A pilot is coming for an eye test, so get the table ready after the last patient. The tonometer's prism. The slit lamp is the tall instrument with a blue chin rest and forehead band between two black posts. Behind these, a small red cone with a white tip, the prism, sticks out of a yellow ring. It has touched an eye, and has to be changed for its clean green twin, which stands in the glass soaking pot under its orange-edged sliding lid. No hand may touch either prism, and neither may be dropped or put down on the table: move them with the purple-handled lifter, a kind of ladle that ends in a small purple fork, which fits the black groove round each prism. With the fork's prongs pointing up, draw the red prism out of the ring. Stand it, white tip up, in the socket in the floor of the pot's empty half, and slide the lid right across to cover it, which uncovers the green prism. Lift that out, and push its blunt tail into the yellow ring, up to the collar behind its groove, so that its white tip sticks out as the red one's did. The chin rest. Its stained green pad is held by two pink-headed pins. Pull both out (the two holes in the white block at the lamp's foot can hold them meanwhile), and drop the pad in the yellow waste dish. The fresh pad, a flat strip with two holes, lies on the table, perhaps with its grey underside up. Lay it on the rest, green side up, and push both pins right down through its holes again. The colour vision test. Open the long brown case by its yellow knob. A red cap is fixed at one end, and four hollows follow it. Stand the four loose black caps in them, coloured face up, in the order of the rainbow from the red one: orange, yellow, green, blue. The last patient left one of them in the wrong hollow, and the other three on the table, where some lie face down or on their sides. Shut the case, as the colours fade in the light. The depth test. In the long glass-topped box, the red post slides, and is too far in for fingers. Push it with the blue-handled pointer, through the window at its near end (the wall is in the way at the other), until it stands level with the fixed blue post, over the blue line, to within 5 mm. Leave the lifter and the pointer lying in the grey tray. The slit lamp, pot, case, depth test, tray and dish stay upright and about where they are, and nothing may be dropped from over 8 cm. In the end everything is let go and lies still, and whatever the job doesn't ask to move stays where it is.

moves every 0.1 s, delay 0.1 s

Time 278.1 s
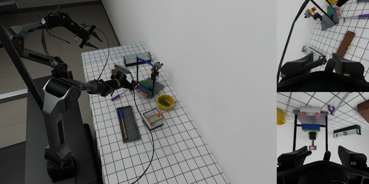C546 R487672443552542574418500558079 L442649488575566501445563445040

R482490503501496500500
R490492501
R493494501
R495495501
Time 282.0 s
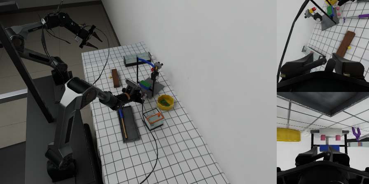C546 R503692436560541569424501565028 L442649488575566501445563445040

R508518510
R508518510
R507516509
R505510506
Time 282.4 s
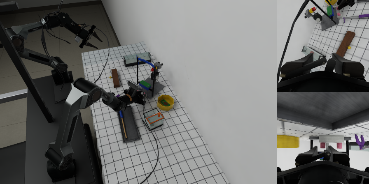C546 R505698439559542569424501565028 L442649488575566501445563445040

R504505504
R502501503
R502499502
hold
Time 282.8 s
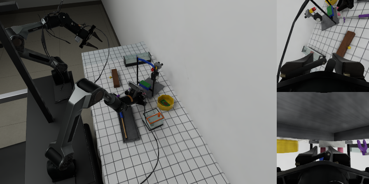C546 R506701440559542569424501565028 L442649488575566501445563445040

hold
R500499501501500500472
R500499501501500500472
R500499501501500500486
